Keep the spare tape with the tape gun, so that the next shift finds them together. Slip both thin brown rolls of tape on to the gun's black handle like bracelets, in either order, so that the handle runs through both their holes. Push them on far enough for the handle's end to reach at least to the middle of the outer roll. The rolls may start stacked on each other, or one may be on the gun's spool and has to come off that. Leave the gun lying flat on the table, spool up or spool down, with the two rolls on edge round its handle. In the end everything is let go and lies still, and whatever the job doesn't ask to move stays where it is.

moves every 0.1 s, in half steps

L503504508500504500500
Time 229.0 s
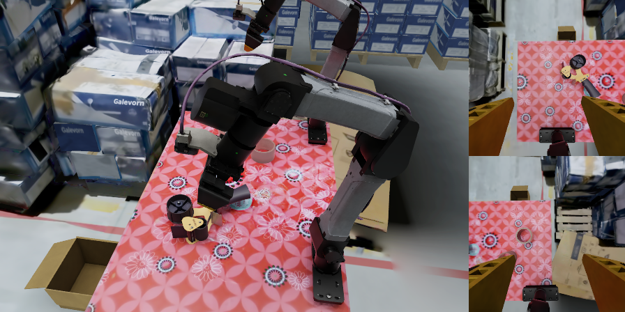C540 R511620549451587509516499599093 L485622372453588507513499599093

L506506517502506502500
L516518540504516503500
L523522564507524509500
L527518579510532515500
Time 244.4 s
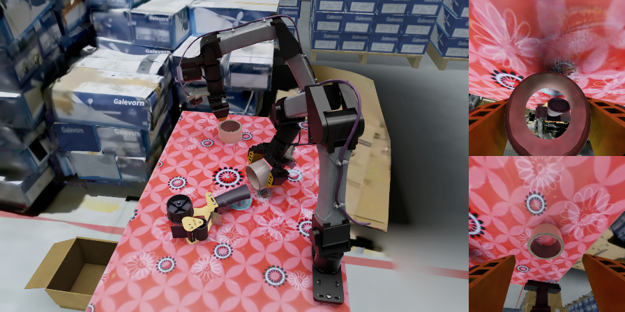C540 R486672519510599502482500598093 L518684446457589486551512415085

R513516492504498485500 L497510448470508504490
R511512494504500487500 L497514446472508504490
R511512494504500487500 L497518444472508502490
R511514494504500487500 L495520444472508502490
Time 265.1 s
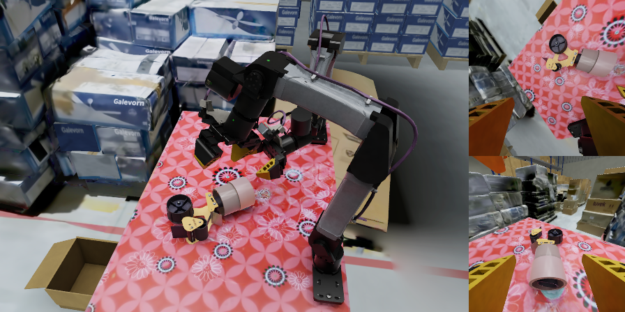C540 R507660435412518456456500590092 L489631400458591495566534566093

done
